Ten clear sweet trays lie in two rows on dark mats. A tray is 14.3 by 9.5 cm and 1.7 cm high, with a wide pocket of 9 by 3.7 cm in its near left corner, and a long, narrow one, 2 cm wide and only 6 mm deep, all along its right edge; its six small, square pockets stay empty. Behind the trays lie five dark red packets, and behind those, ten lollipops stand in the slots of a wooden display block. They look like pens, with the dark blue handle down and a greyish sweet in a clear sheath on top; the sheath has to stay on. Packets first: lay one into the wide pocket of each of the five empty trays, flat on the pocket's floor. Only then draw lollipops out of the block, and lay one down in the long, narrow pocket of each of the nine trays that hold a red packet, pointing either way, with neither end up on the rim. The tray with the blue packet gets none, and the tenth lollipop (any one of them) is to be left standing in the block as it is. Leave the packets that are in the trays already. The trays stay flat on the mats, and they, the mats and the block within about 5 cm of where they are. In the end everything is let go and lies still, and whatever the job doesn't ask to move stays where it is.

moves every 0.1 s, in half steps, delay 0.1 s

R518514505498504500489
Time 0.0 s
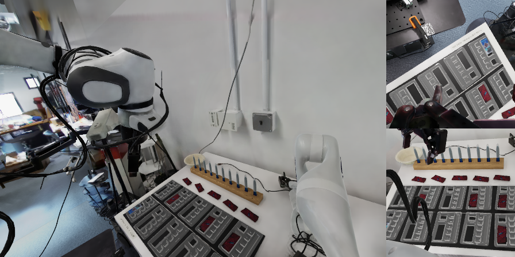C520 R437570363465592515478476595087e368474284

R537530509498510498489
R569552517494520496491
R596572521492530495500
R624586525488538495500
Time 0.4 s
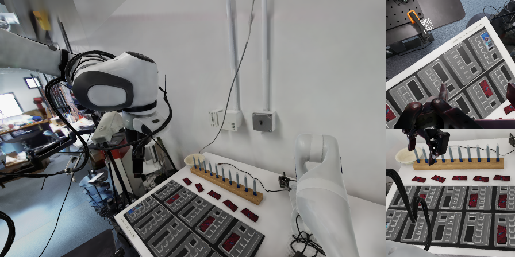C520 R441574364468593516482477596076e371474286

R645594531486544495500
R657596536484546495500
R665598539482546495500
R670600541482548495500
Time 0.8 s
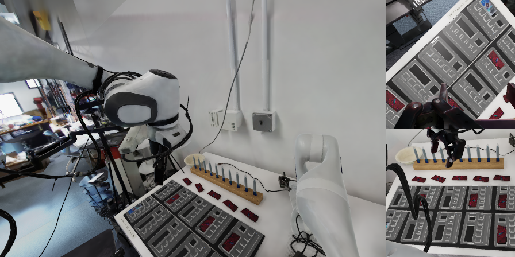C520 R459586367474595518501482598076e385473296

R672598543481548493500
R672598543481548493500
R672598541481548493500
R672600541483548493500
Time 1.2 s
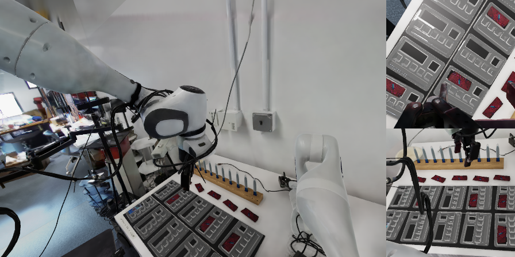C520 R481600372482597516523489597076e403478308

R671602539483548493500
R671606539483548491500
R670610541483548491500
R666616541483548489500
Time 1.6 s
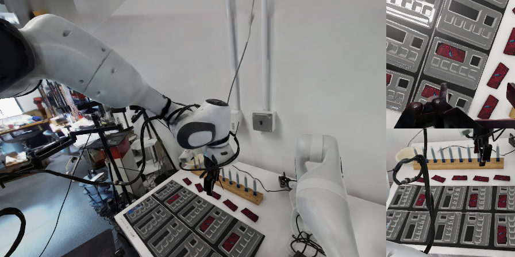C520 R502615376488598512545494589076e421489318

R660620544483548489500
R648622543483546489500
R637624540483544489500
R615614533485538489500
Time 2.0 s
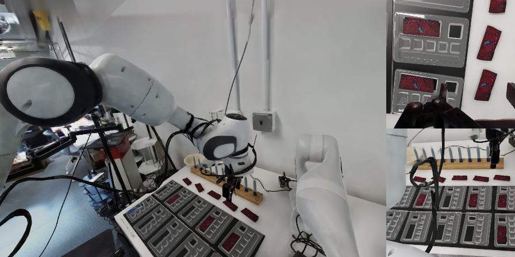C520 R522631380493599508565498576076e434505328

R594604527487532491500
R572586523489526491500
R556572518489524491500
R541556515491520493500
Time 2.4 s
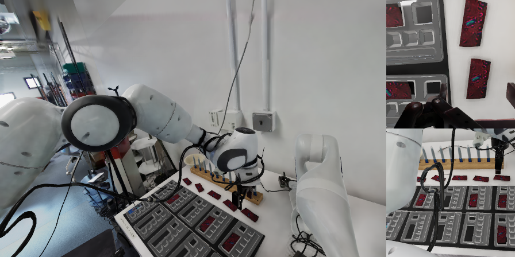C520 R532647383496600503576501565076e442521335

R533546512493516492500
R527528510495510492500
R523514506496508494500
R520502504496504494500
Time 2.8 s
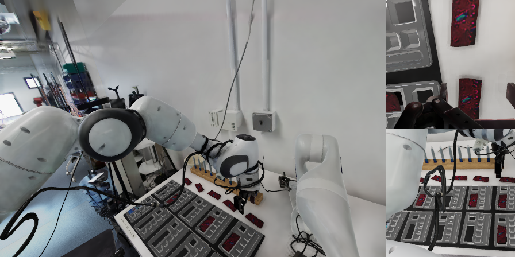C520 R534654384498600501580501560076e443528337

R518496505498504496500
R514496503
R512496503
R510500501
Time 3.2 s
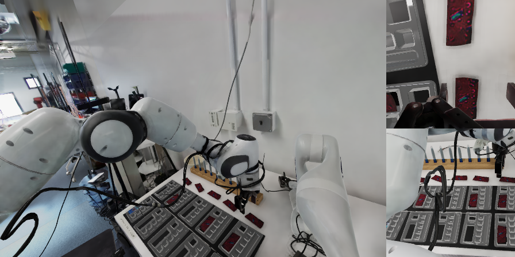C520 R536654384499600501580500559076e444529338

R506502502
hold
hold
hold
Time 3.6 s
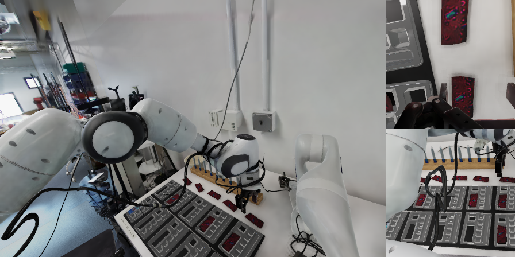C520 R537654385500600500581500559076e444530338

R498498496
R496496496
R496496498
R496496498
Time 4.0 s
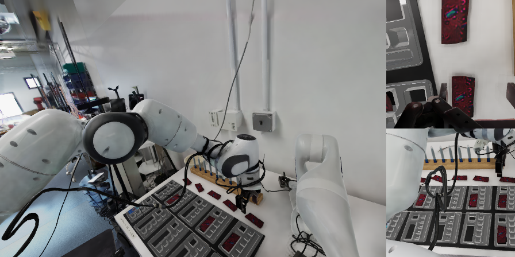C520 R537655385500600500581500559076e444530338

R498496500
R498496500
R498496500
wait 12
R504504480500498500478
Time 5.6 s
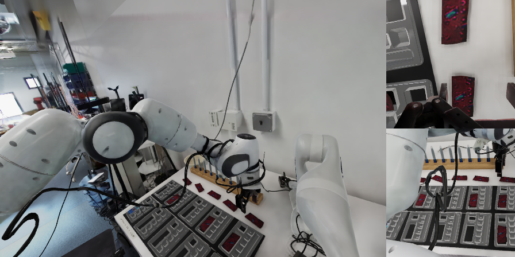C520 R537654385500600500581500559076e444530338

R509506461500498500478
R514516449500496500482
R516524447500494500491
R513530459502494498500
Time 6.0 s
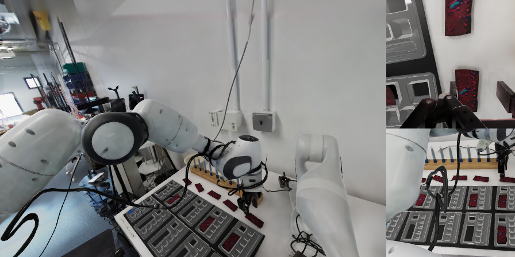C520 R538655381499600499581501558054e445530337

R510534475502494498500
R507536491502494496500
R508538501504494496500
R510536505504494494500
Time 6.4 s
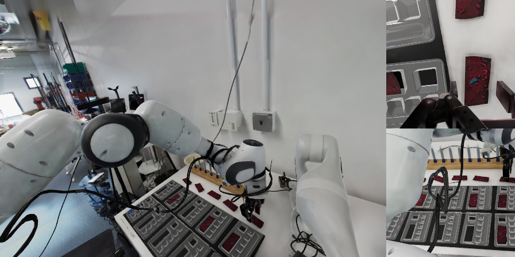C520 R538657375498600498581503559054e446530335

R513534507504494494500
R513528507504494496500
R513524507504496496500
R515518509504496496500
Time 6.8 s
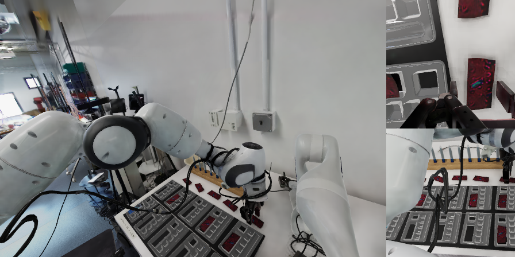C520 R538660375498600498580503559054e446532336

R515518509504496496500
R515516509504496496500
R515516509504496496500
R515516509504496496500
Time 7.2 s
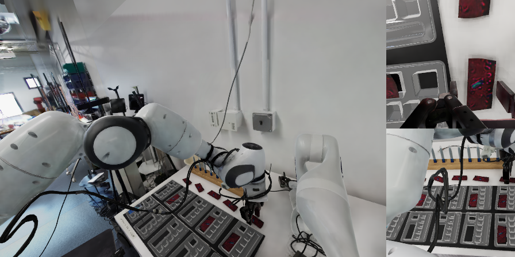C520 R538660375498600498580503560054e446532336

R513514507
R510508505
R506502504
R504498504
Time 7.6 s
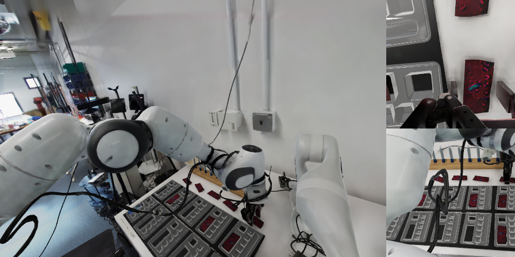C520 R539663376500600499579501561054e447534336

R500496502
R498496502
R496498500
R496500500
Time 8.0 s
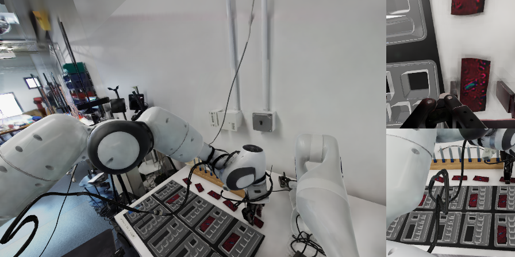C520 R540662376500600500579500561054e447534336

R496500500
R496500500
R496500498
R496500498
R496500498
R496500498
R496500498
R496500498
R496500498
R496500498
R498500498500504500460
R498500498500508500460
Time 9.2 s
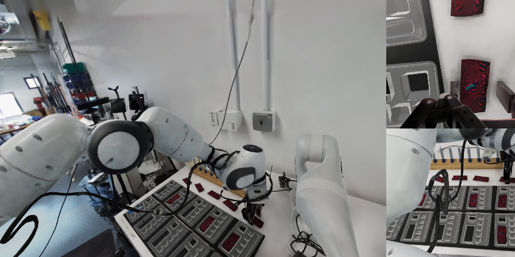C520 R540662376500600500579500561052e447534336

R498500498500508500460
R500500498498506500460
R500498496498506498467
R502500496498506498470
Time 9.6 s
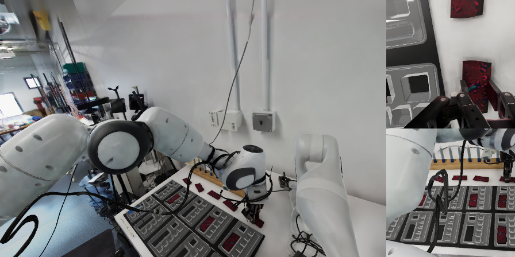C520 R539662377500600501580500560029e447534336

R500486496498506498471
R500472498498504498472
R483454491498492498490
R465436485498480498490
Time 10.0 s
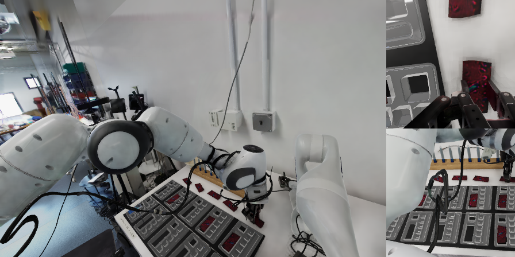C520 R540662377500600501581500559028e447533335

R428432471498452500490
R399432460498430498490
R376442451498414498490
R360450447500406498490
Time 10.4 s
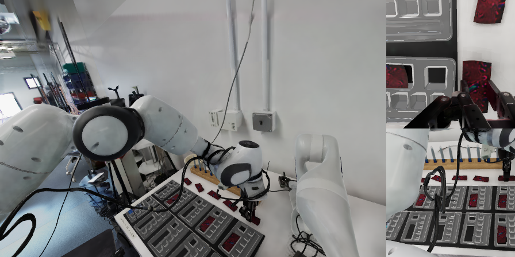C520 R533656374499600500568500573028e444524334

R351458445500402498490
R351460443502400496490
R355464443502400496490
R357466443502400496490
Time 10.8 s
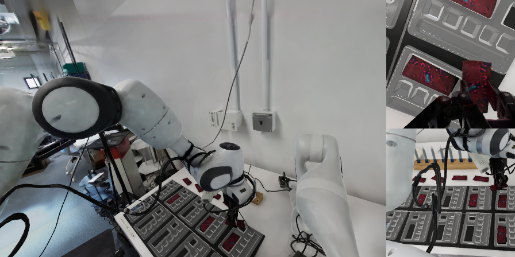C520 R514653368498600499529501596028e437509330

R359468443502400496490
R363470444504400496490
R365472446504400496490
R370476448504400496490
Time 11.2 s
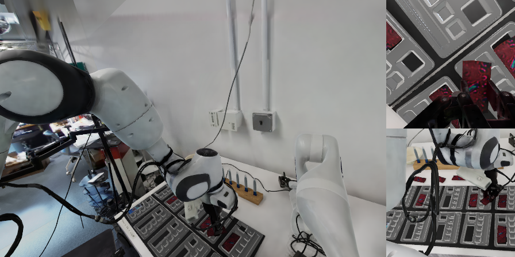C520 R494652360498600499483501599028e431499324

R374478449504404494490
R378482451504408494490
R390486458504434494490
R405488463504458494490
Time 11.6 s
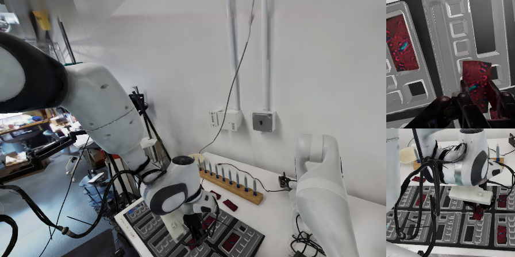C520 R475652353498600498443500582028e426492319

R426490472506476494490
R440494480506484494490
R457498489504488494490
R467502494504488494490
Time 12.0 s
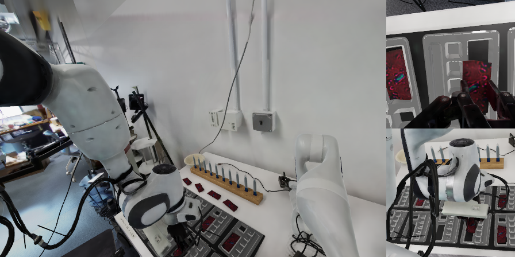C520 R463654347498600498435500576028e423490317

R482504499504490494490
R490508503504492494490
R498510504504492494490
R500512506504492494490
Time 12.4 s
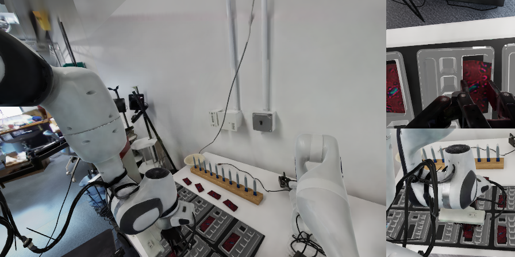C520 R459655346498600499434499575028e423489318

R505510508504492494490
R505508508504494496490
R507504510502494496490
R509502509502494496490
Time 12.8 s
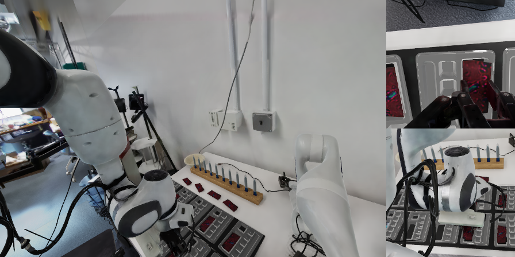C520 R458656345498600499434499575028e423490319

R509502511504494496490
R509502511504494496490
R509502509502496496490
R506502506
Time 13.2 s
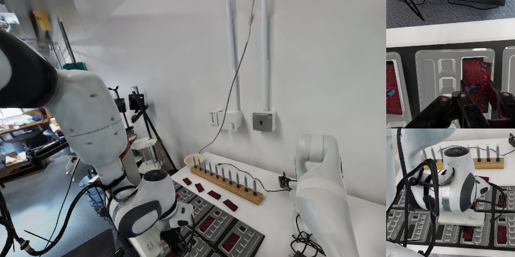C520 R458656346499600500432500574028e424490319

R504502504
R502502504
R502502504
hold
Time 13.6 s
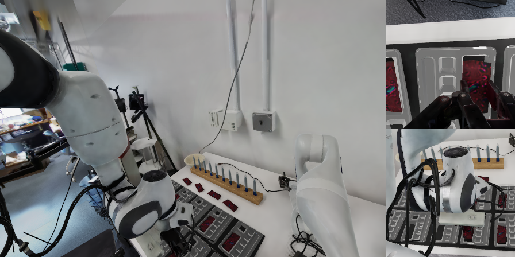C520 R459656346500600500432500573028e424491319

hold
hold
hold
hold
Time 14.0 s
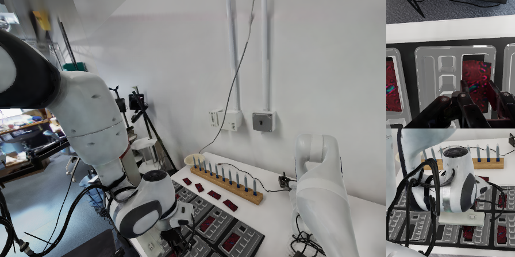C520 R459656347500600500432500573028e424491319

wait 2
R500498500500498500540
R500498500500498500540
R500498500500500500540
R500498498500500500536
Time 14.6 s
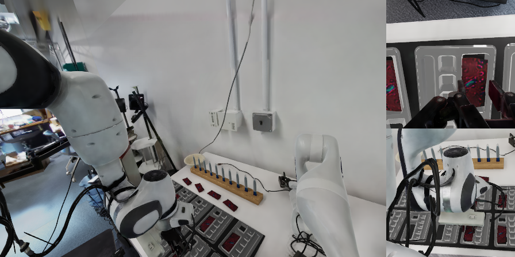C520 R459657347500600500432500573040e424491319

R515488513500490500528
R532478528500482500519
R560468554500460500511
R582462572500444502500
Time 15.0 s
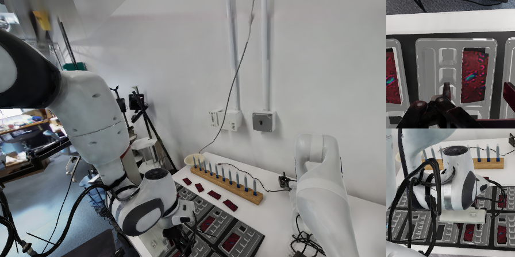C520 R462656349501600500429501570070e424491319

R607462592498426502500
R626466603498414502500
R637478610498408502500
R639492618500404504500
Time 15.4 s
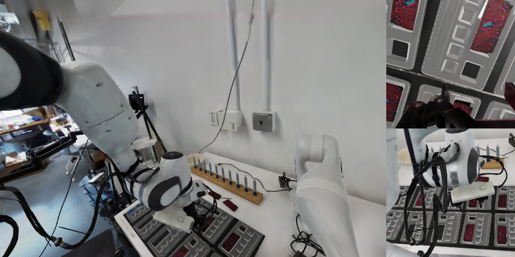C520 R476649362502600500409502542072e426492318

R642508622500404506500
R642516626500404506500
R640526624500406506500
R636530624500410506500
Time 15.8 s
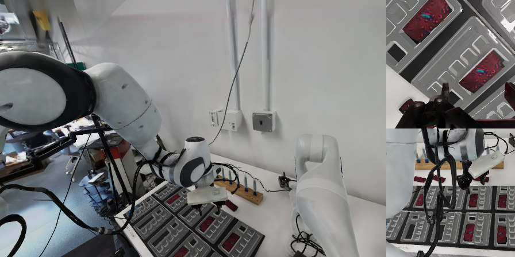C520 R496647379503600499400503496072e435501320

R619536609501422508500
R606538596503432508500
R582544576502444506500
R567546561504452506500
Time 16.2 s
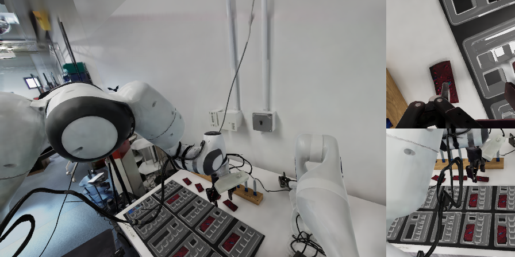C520 R512651393503600498409502459072e445515324

R541546543502466506500
R524544530502478506500
R514536521502488504500
R507528517502492504500
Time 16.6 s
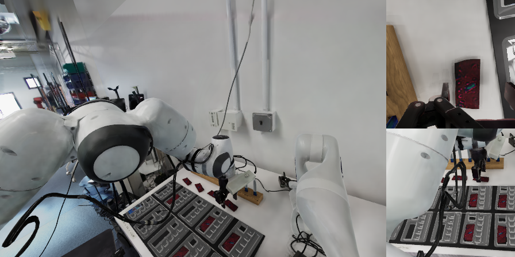C520 R518659397502600499416501446072e449526327

R505518516502492504500
R505512514502494502500
R505502512502494502500
R505498512502494502500
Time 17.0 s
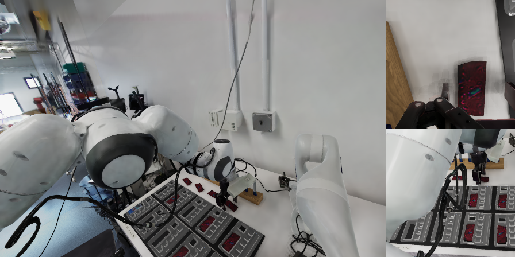C520 R518663398501600499416500445072e450530328

R505494512502494502500
R505492510502494502500
R505492510502494502500
R505492508502494502500
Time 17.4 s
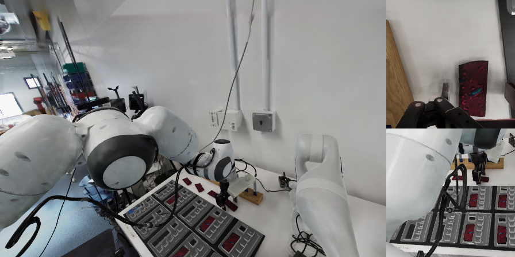C520 R518663398501600499417501445072e450531328

R503494508
R498496506
R496498504
R494500504
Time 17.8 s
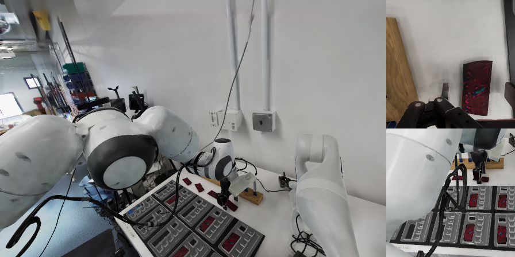C520 R519662399502600499418501443072e450531328

R496500502
hold
hold
hold
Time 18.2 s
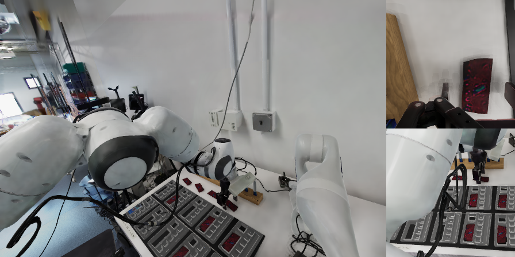C520 R519662400501600499418501443072e450531328

R498498498502500502460
R500498496502498502460
R500498496502498500460
R498500496500500500460
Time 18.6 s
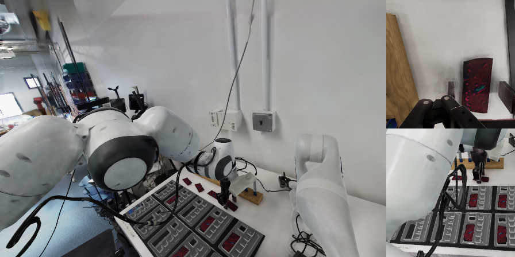C520 R519662400500600500418500443055e451531328

R496500496500500500460
R494502498500500500460
R496502498500500500467
R496502498500500500470
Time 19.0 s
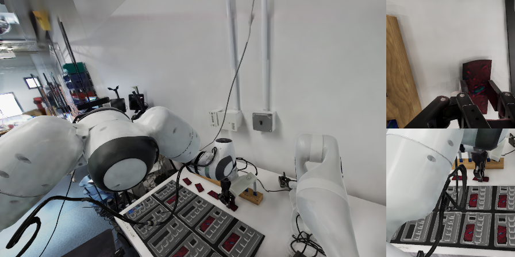C520 R519662399500600500418500442029e451531327

R496488498500500500471
R496474498500500500472
R479456492500508500490
R462440481500518500490
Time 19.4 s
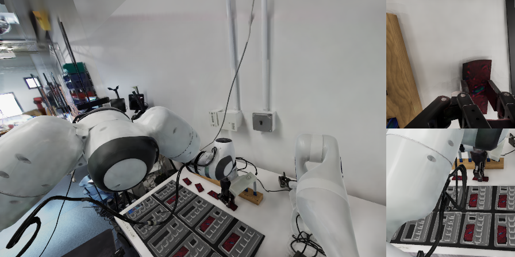C520 R519662400500600501418501442028e451530327

R425432462498542500490
R396430448498562498490
R367436434498578496490
R350444421496588496490
